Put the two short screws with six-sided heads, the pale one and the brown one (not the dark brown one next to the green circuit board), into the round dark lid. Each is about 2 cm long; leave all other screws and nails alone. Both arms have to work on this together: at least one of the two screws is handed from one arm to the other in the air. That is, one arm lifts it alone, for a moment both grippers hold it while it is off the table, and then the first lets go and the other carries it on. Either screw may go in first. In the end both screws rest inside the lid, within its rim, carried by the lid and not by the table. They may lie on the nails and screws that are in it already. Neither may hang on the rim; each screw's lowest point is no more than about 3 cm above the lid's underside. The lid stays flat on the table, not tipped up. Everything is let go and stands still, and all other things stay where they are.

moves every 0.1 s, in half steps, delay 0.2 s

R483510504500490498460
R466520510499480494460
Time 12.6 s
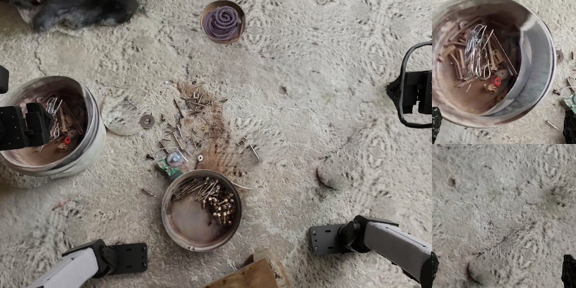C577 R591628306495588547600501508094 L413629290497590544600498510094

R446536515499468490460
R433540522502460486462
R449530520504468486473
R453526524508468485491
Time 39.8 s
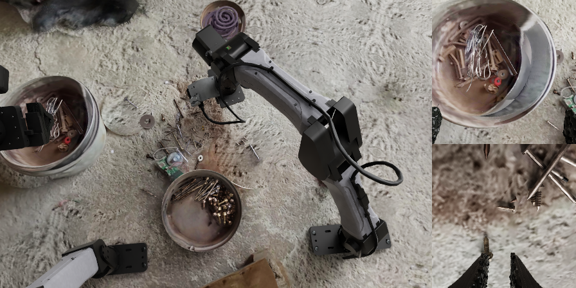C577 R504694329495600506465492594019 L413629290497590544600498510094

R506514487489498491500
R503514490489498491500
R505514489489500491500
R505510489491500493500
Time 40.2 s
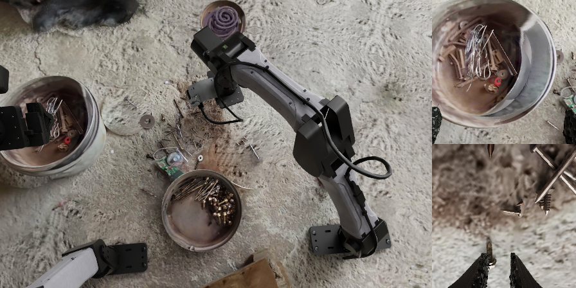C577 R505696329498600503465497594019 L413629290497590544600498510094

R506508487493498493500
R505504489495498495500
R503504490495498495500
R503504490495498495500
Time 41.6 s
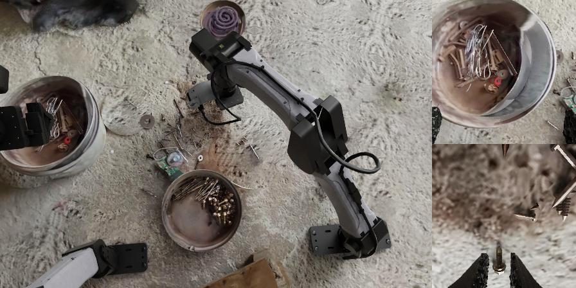C577 R506698327501600499465502594019 L413629290497590544600498510094

R500508502
R500514502
R500514502
R500518502
R500520502
R498520502
R498520502
R498518504
R498516504
R498516504
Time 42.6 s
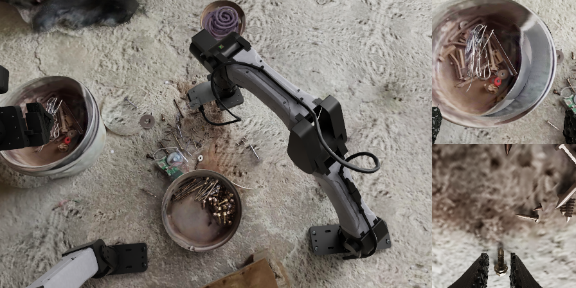C577 R506698327502600498465503594019 L413629290497590544600498510094

R498516504
R496510503
R495506505
R495506505
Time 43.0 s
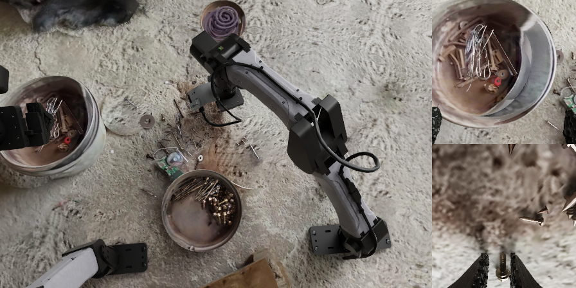C577 R506700327502600498465503594019 L413629290497590544600498510094

R495506505
R496506503
R496506503
R496506503
R496506503
R496506503
R498504504
R498504502
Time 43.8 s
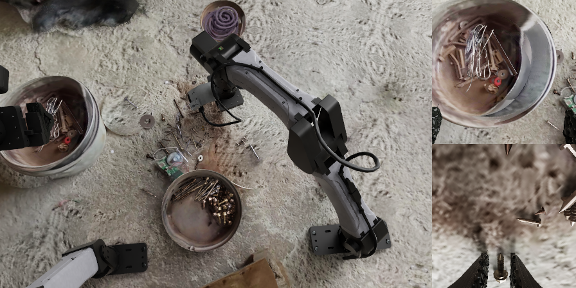C577 R506700327502600498465502594019 L413629290497590544600498510094

R498504502
R498504502
R498502502
R498502502
R498502502
R498502502
R498502502
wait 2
R498502502502500502495
R498502502502500502495
R498502500500500500492
R500502498498500500493
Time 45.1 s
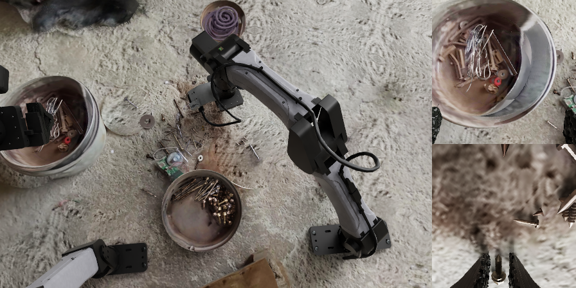C577 R506700327501600499465501594015 L413629290497590544600498510094

R501502496498500500494
R501502496498500500495
R502502496
hold
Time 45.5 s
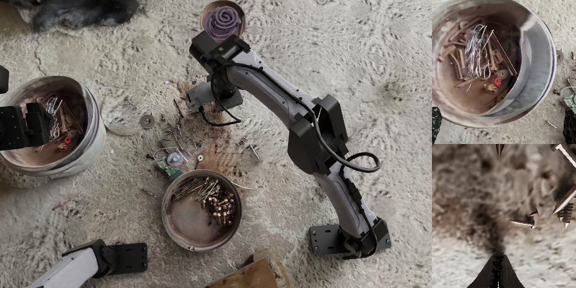C577 R506700328501600500465501594003 L413629290497590544600498510094

hold
hold
R501500496498500500505
R501502496
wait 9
R498484500502500502500
R496468503505500505500
R491444509509500509500
R486418514514500514500
R484396516518500518500
R481374520523500521500
R482382518522500521500
R486404514518500516500
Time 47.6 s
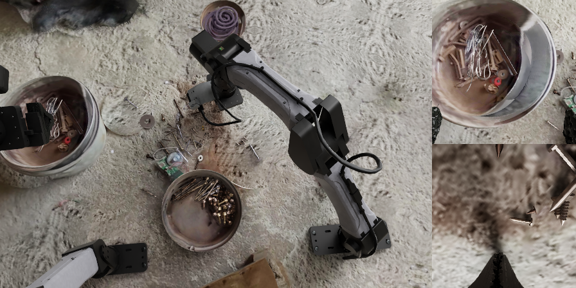C577 R505697328499600502465498594003 L413629290497590544600498510094

R489430511512500514500
R491444509511500511500
R491446509511500509500
R491446509511500509500
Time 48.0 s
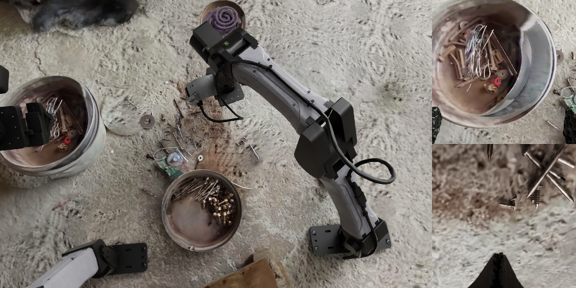C577 R504691329496600505465494593003 L413629290497590544600498510094

R491444511511500511500
R491444511511500511500
R491444511511500511500
R491444511511500511500
R491444511511500511500
R491448509509500509500
R491458509507500509500
R493476507505500505500
R498488504
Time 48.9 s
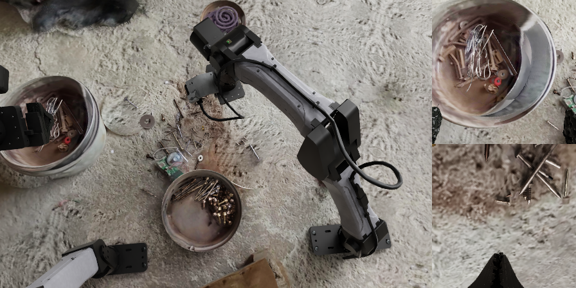C577 R503686330493599509465489593003 L413629290497590544600498510094

R498490504
R498490504
R498490504
R498490504
R498490504
R498490504
R498492502
R498492502
R500494502
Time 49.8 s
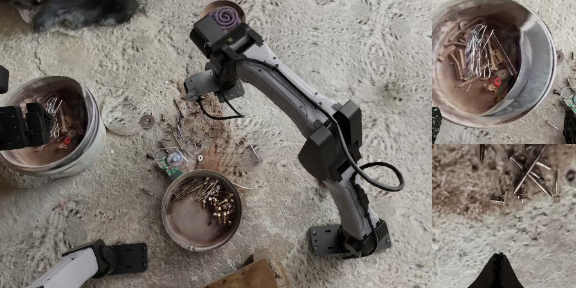C577 R503685330492599510465488593003 L413629290497590544600498510094

R500494502
R492484481 L519510510498498498460
R487474458 L536520519495496495460
R482466433 L555534529491492493460
R478464421 L560544538489488493462
R479468425500506500500 L559548542489484493473
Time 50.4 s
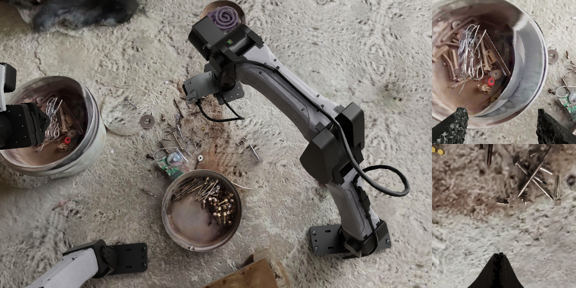C577 R502682325492599510463488592003 L419631292500591542600496508044

R481482425498512500500 L557548544491482495492
R486492424496518499500 L557546546491480495500
R488496422494522499500 L557544544491480495500
R484500421496524501500 L557544546491480493500
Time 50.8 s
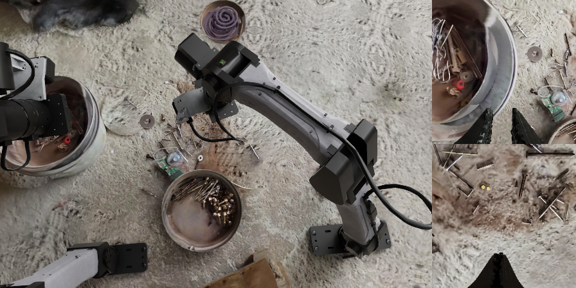C577 R497675311490599509462488592003 L430637297503593536599493511018

R482502423496528503500 L559544544491480493500
R482506423494530503500 L559542544493480493500
R475508424493532505500 L563540544493482495500
R476510422493532505500 L563538546495482495500
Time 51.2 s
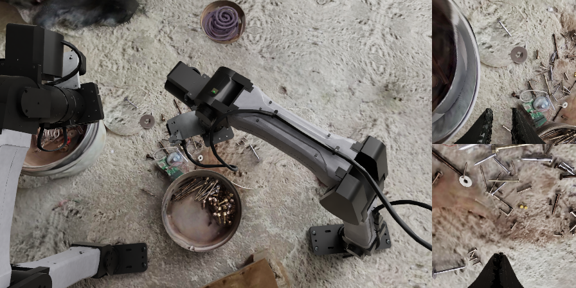C577 R495674296491599507468491594003 L441645303505595530598490518018

R476510420493532505500 L562532548495482493500
R474508420493532507500 L560532548497482494500
R472508420493534507500 L560536548497482492500
R474508422491534507500 L561540544495484491500
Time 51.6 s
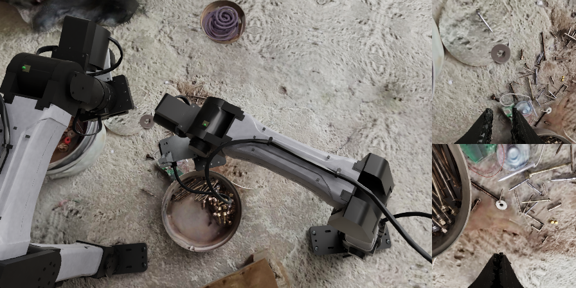C577 R491674283491599505478493597003 L451652308506597524596488524018

R474508420491534507500 L550554537493488495500
R474510418491534507500 L541564529490490499500
R476510420491534507500 L532572520488494500500
R475524424491532507500 L523584513486496502500
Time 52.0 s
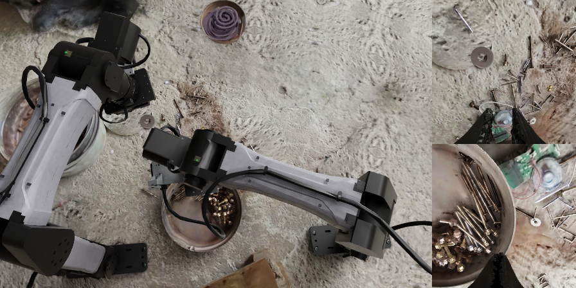C577 R487674269489599503488496599003 L458661313506598519595488530018

R475538428491532507500 L514596504481496504500
R476548434491532507500 L508600497481498506500
R479562457493526507500 L507598495481498506500
R482568480497520508500 L507590495483500504500
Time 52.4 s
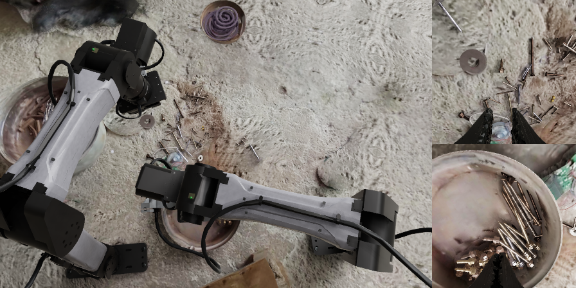C577 R485678256488599501498499600003 L460673315504599512594492532018

R484568496499516506500 L507578495485500504500
R482558502499512506500 L507568495487500504500
R480548501501510506500 L505556493488500502500
R486550500499508504500 L503550490490500503500
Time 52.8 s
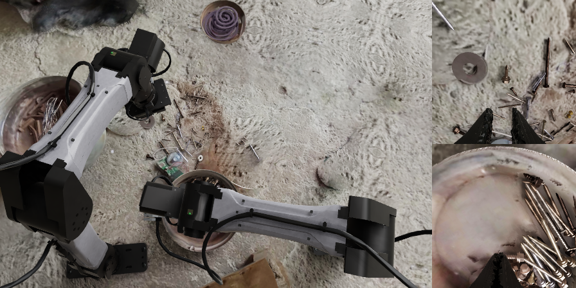C577 R484686253486599500504500600003 L461683316503600507594495533018

R492554499500506500500 L504546488490500503500
R494552499 L502544486487500504500
R494550499 L502542486487500504500
R496554499498506498500 L502540484487500504500
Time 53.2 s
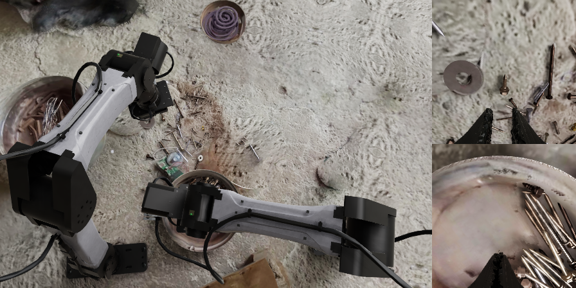C577 R483689253483599501505500600003 L461688317502600506594496533018

R500558500499506496500 L502536484490500503500
R500556498499506494500 L502534484490500503500
R498552498499506494500 L502534484490500503500
R500550500499506494500 L502532484490500503500
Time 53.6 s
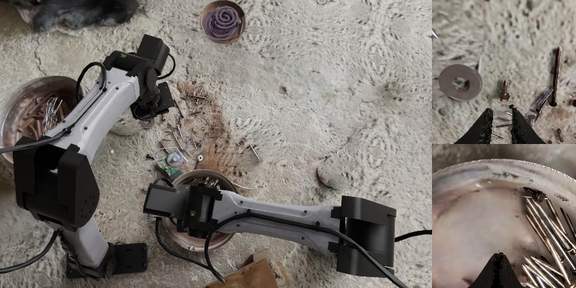C577 R482690253482598501505500600003 L461690317502600504594497533018

R502550498499506494500 L500530482490500503500
R504550499497506492500 L500526482490500503500
R504548499497506492500 L501524480490500503500
R504546499497506492500 L500524482490500503500
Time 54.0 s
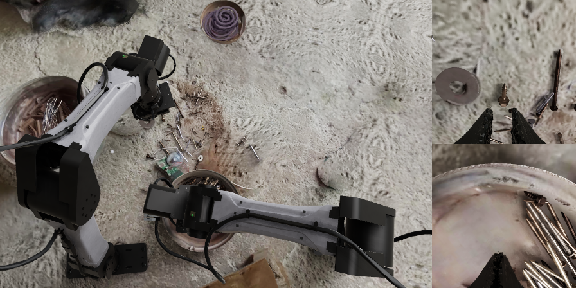C577 R482691253481598501505500600003 L461691317502600504594497533018

R504544499499506492500 L501524480490500503500
R504544499499506492500 L501524480490500503500
R504544501499506492500 L501524480490500503500
R504544501499506492500 L500524482490500503500
R504544501499506492500 L500524482490500503500
R504544501499506492500 L500520482490500503500
R504544501499506492500 L502516484492500503500
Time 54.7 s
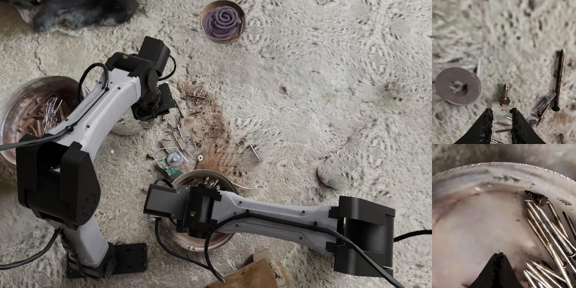C577 R482691253481598501505500600003 L461692317502600503594497533018

R504538501499504494500 L502514484492500503500
R504524499 L502514484492500503500
R500508500 L502514486492500503500
L500514486492500503500
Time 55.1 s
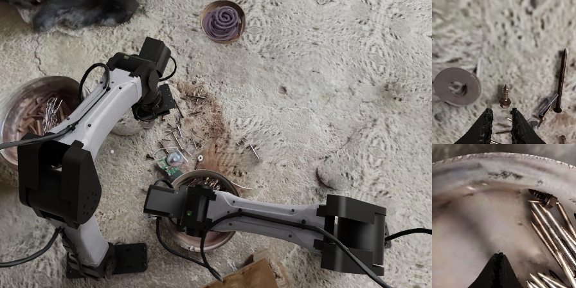C577 R483697252485599500507501600003 L461693317502600503594498533018

L500512486492500503500
L500510486494500501500
L500510486494500501500
L500510486494500501500
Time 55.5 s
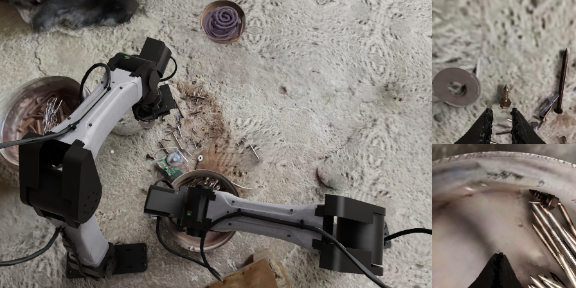C577 R482697253484599501507501600003 L461693316501600502594498533018

L500510486494500501500
L502510488494500501500
L501508490494500501500
L501506490
L501506492
L501506492
R502502500500500498518 L507512493
R502502500500500498518 L513520494
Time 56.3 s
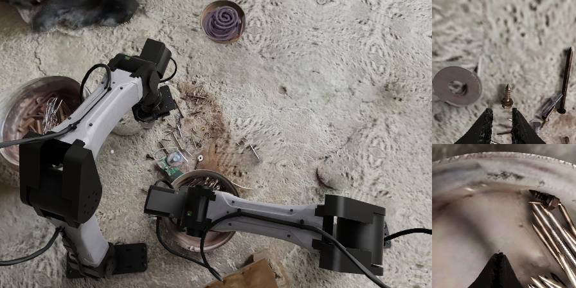C577 R482697252484599501507501600003 L461694316501600502594498533018

R502502500500500498511 L511524493
L509524495
R502474502 L502520498
R500448500 L502518498
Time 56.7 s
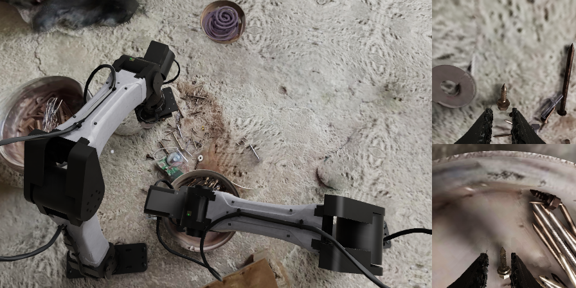C577 R482697252484599501507501600020 L462696315501600500595499532018

R501418504 L502516498
R505396505 L500512498
R515384506 L501510496
R520402505 L501508496
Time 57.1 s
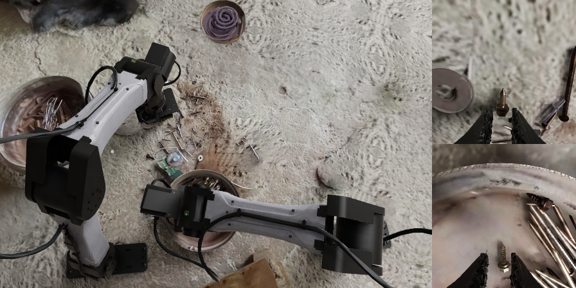C577 R481692253484599500507501600020 L462697315501600500595499533018

R540404515501496504500 L501508496
R555412523501494506500 L501508496
R561416526501490506500 L501508496
R561428526499490504500 L501508496
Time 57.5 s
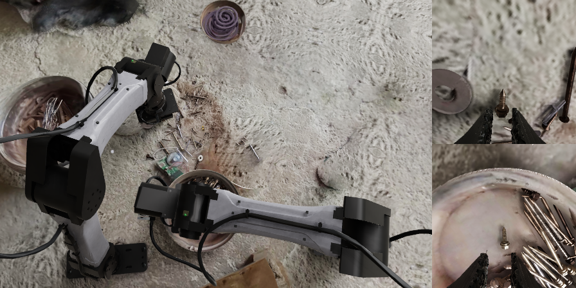C577 R483682253484599500506501600020 L462697315501600501595499533018

R550448519500490502500 L501508496
R547460510498488500500 L501508496
R545464508498488500500 L501508496
R541462507498490502500 L500506498
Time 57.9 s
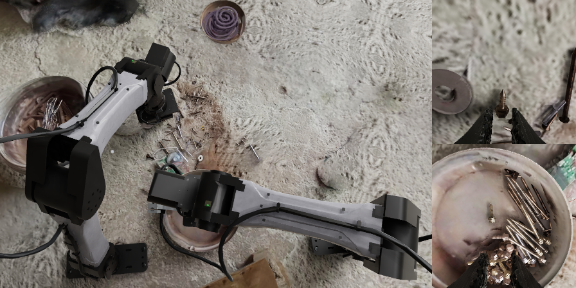C577 R488675257482598501504499600020 L462698315501600500595499533018

R539462507498492504500
R535462507498492504500
R533464506498492504500
R533464506498492504500
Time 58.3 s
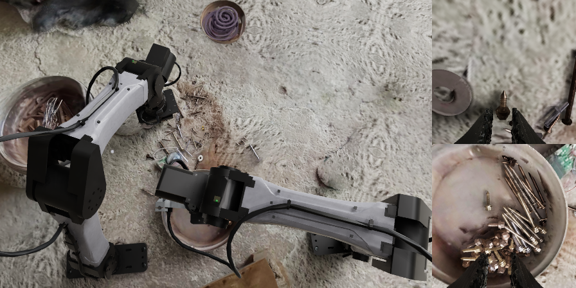C577 R492674258482598501502499600020 L462698315501600500594500533018

R532466504498492504500
R528468502496494503500
R522472499496494503500
R520474499498496504500
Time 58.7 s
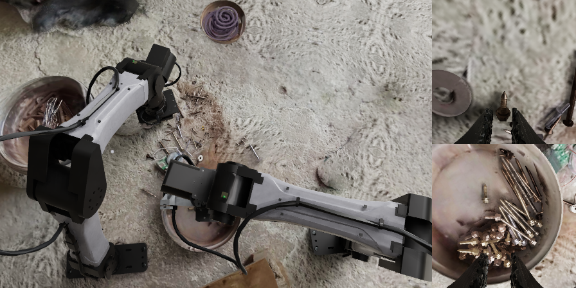C577 R494672259482598501500499600020 L462698315500600499594500533018

R520474499
R518472498
R516470498498496504500
R516470500498496504500
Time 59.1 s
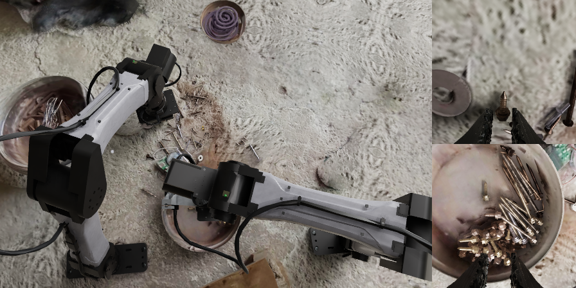C577 R494673259482598500500500600020 L462698315500600499594500533018

R516470500498496504500
R516470498498496504500
R516470500498496504500
R514470500497496506500
R514470500497496506500
R514470500497496506500
R516470500
R516470500
R514474500
R514482498
R512486498
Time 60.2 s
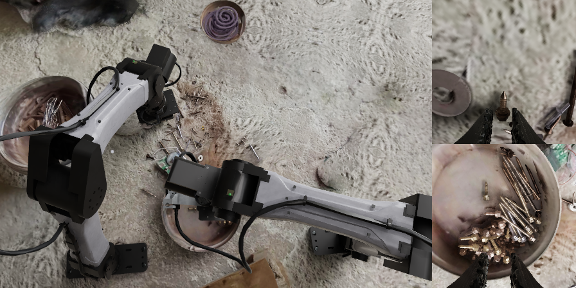C577 R495671259480598500499500600020 L462699315500600499594500533018

R512486498
R512486498
R512486498
R512486498
R510488499
R508490499
